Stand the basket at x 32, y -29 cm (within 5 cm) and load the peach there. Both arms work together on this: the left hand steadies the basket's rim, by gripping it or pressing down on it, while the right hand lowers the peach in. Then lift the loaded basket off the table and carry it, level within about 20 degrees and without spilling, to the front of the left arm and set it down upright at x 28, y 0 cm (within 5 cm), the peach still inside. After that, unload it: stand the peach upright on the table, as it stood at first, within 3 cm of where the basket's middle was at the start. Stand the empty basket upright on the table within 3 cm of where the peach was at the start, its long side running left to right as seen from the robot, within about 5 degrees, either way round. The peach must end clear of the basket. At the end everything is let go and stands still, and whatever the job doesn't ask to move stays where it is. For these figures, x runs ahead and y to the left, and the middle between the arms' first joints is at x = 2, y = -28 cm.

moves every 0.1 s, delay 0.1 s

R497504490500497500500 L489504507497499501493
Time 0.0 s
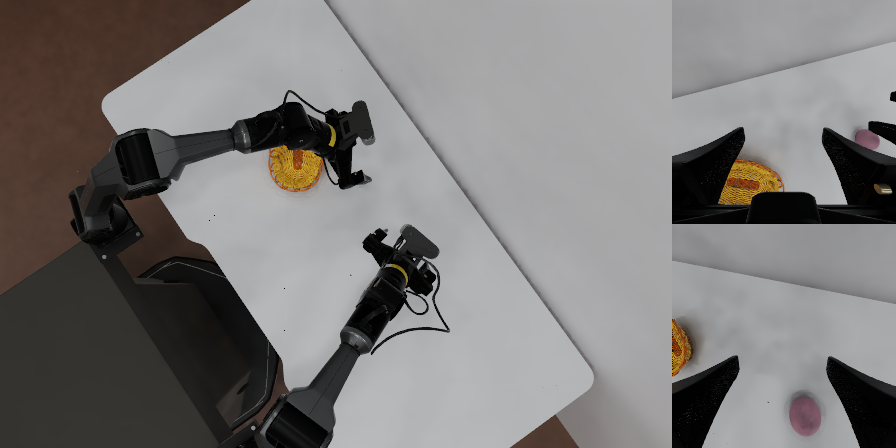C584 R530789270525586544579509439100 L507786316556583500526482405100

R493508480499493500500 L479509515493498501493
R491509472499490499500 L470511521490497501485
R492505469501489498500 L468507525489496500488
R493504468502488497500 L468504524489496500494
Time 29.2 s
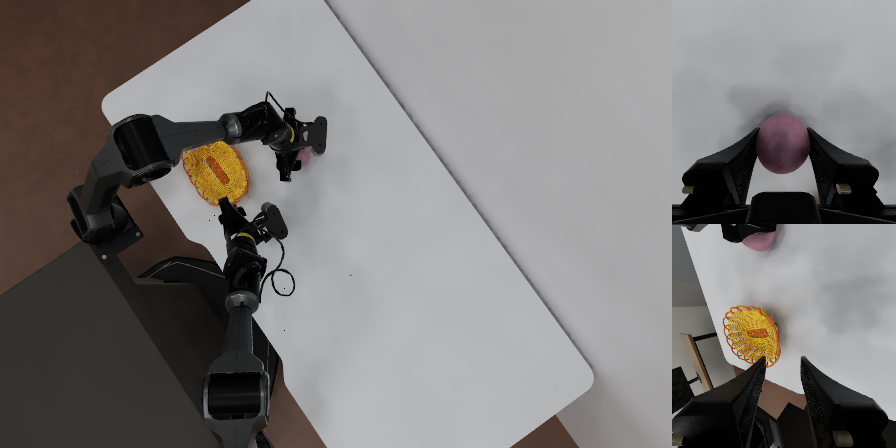C584 R441807288475581554534559427038 L472822326525597499498500400056

R500500504
R500500503
hold
hold
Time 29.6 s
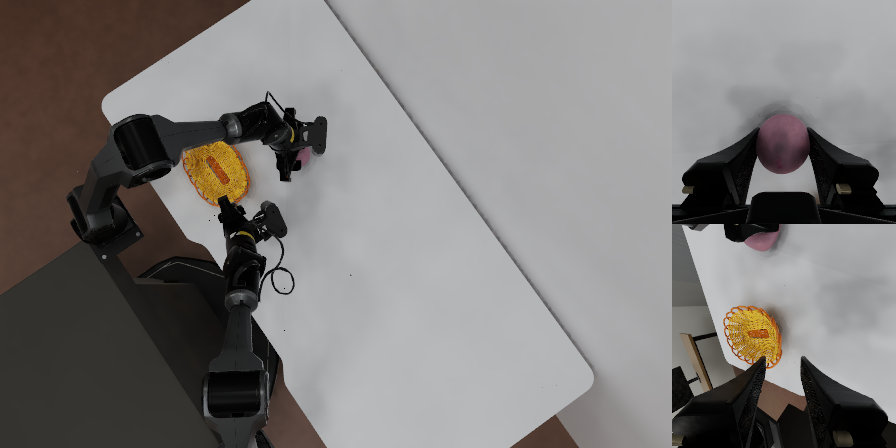C584 R441807289476581554534559427038 L472822326525597499498500400056

hold
hold
R495507507501501501500 L500500500500500500532
R490514513 L500500500500500500532
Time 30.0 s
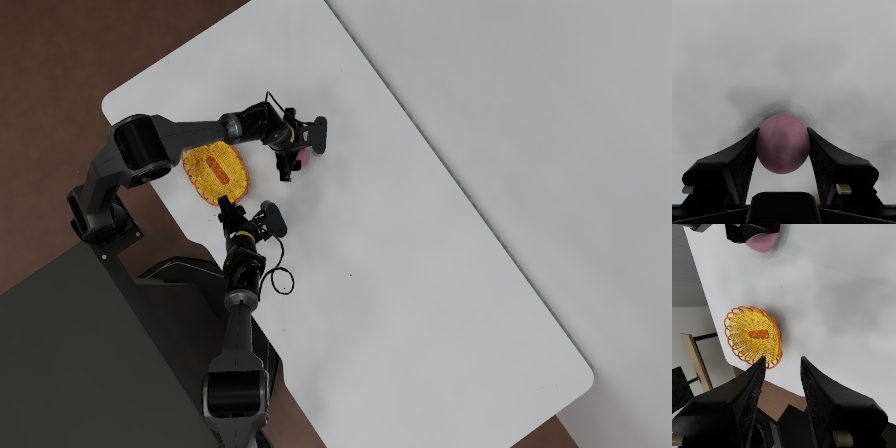C584 R441807289476580554534559427038 L472822326525597499498500400056

R487522519 L500500500500500500521
R486526521
R489523519 L497486500
R492520515 L493473500
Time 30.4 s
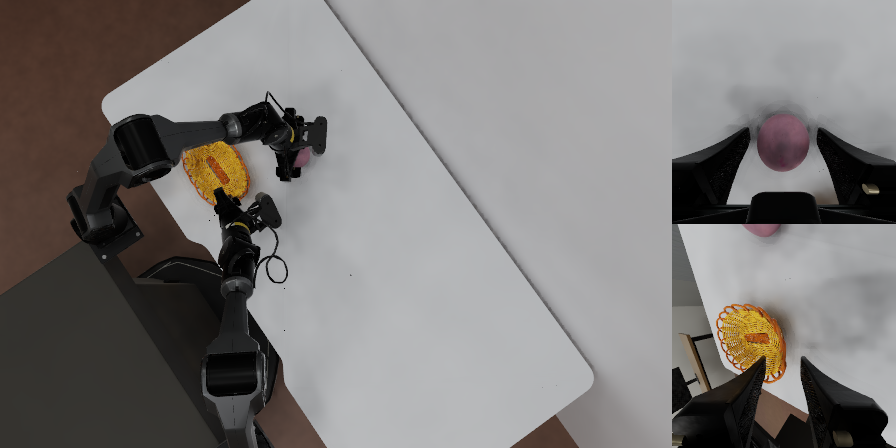C584 R437814295476580555535560428038 L472822326525597499498500400086

R495512510 L489461502
R497507507 L486454504
R498505505 L485453506
R499502503 L489466504
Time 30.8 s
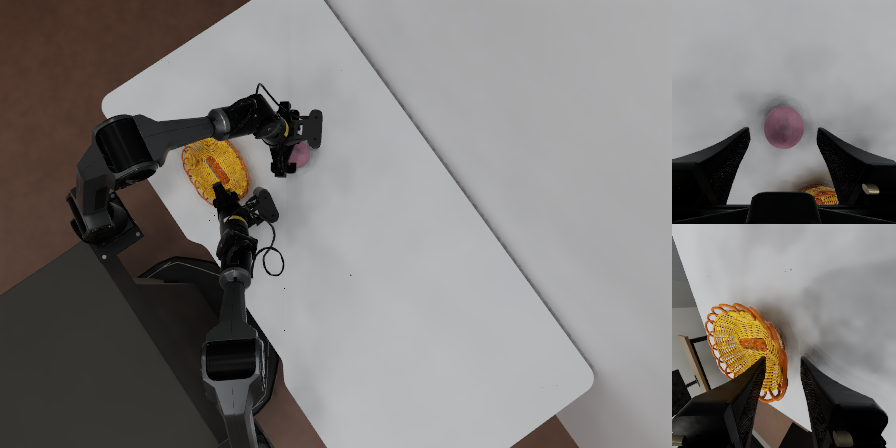C584 R435819298476580555533560427038 L470811326526597499499499400086

L487469512
L485468519
L486469521
R500500500501500500462 L487471520
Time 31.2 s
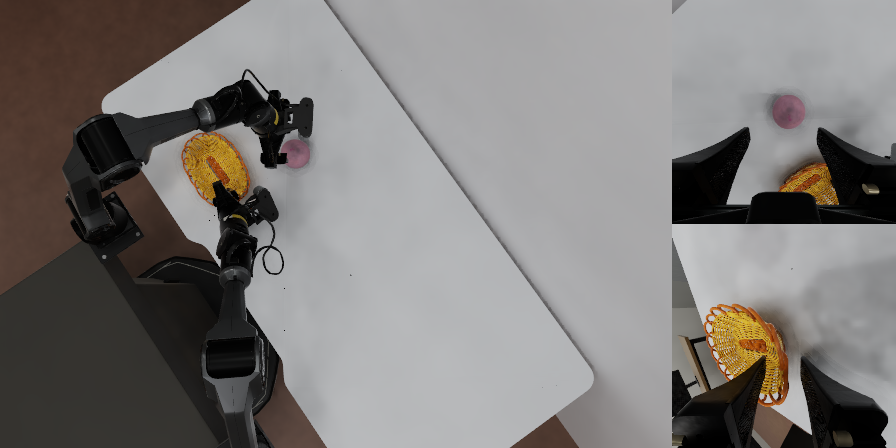C584 R435820299476580555533560427038 L465803330525597498500498400086

R500500500501500500462 L487475518
R500500500501499500477 L491481512
R500502498499500501489 L496486507
R500502497499500501489 L500490502
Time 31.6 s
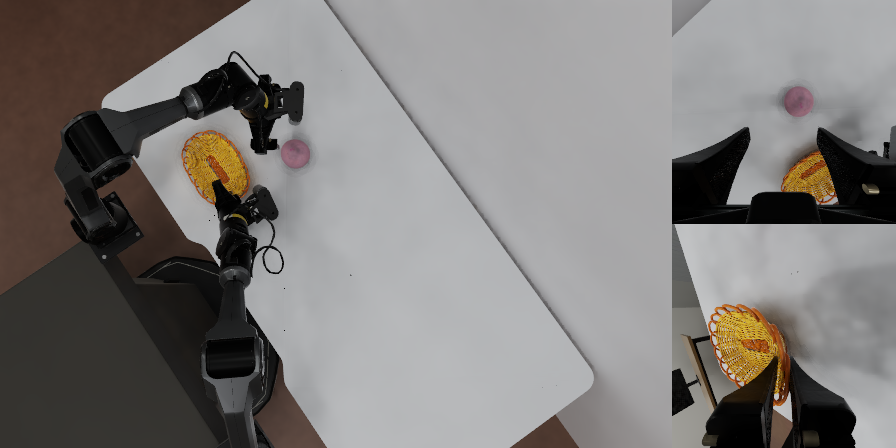C584 R435819300476579557534562429011 L461798335524597499499499400086

R500503497498500500490 L501491501
R500494497 L501491501
R500487497 L501491501
R500485497 L501493501
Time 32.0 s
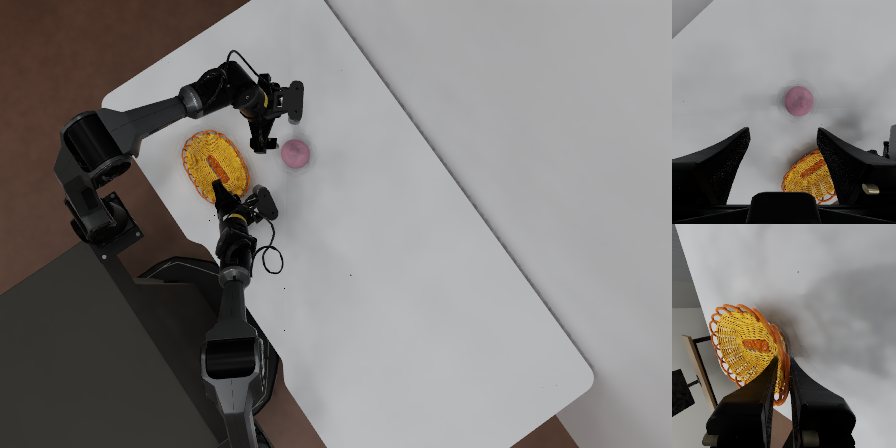C584 R435818300476579557533561428011 L461797335525597499499499400086

R502484497 L500496501
R503485497 L500498501
R504485498
R505484500
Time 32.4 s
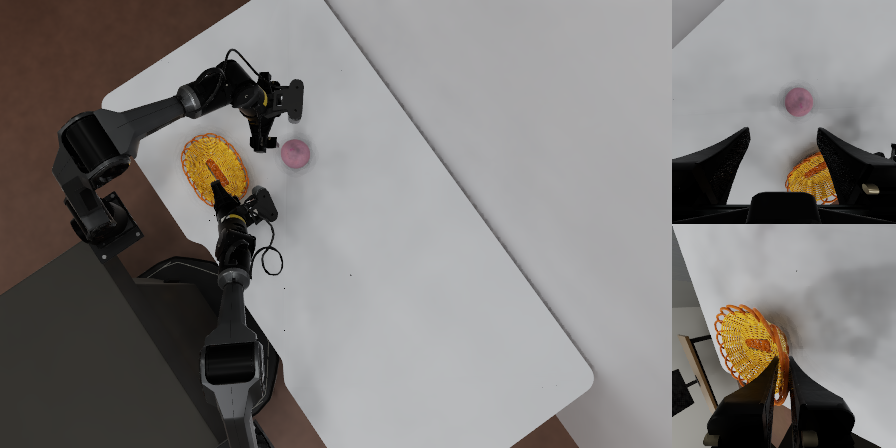C584 R435816298476580554534559427010 L461795335525597499499499400086

R506484500
R507485500
R508485500
R507487501
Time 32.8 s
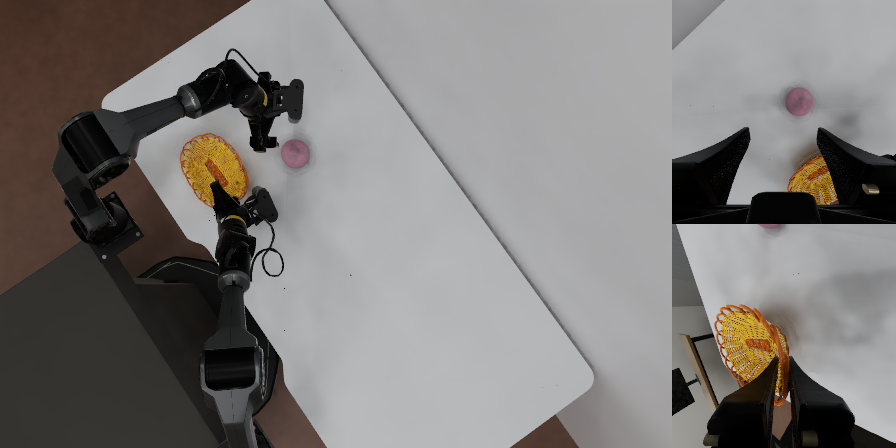C584 R435813297475580554534559427010 L461795335525597499498500400086

R505489502
R504492502
R504492502
R504492503
